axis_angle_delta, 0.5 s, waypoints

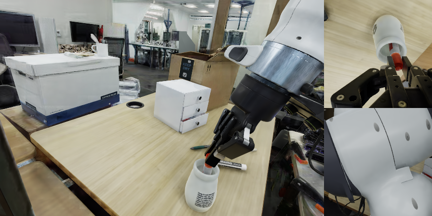R 357 305 135, 30 14 -94, -34 94 3, 18. Camera 323 600 345, 44 -81 -39, -85 -51 10

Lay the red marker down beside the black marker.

position: 0.6 -1.0 11.0; rotation: -0.36 0.93 0.09 4.9; gripper: 0.0
